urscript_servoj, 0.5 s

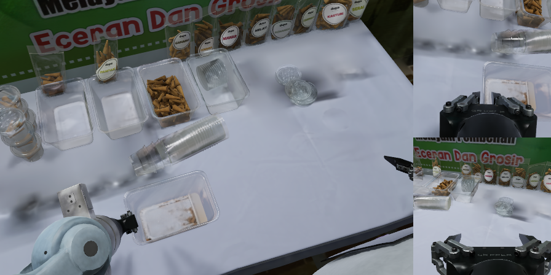R joints -110 78 71 137 17 -33 -40, 303 -318 235, 78 24 -57, 28 -96 -1, 104. L joints 20 -8 45 -126 -111 17 -39, 362 258 122, 42 -17 -89, 0 -98 19, 21. Camera 66 188 872, 50 -18 -85, -32 -95 1
servoj([-1.9167, 1.3652, 1.2433, 2.3836, 0.2909, -0.5710, -0.6942]) # right
rq_move(0) # right
servoj([0.3558, -0.1482, 0.7781, -2.1937, -1.9417, 0.2920, -0.6873]) # left
rq_move(203) # left

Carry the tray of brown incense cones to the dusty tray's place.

servoj([-1.8388, 1.2992, 1.1138, 2.3987, 0.3013, -0.6882, -0.5513]) # right
rq_move(127) # right
servoj([0.3261, -0.2032, 0.7576, -2.1668, -1.9746, 0.3165, -0.7385]) # left
rq_move(223) # left
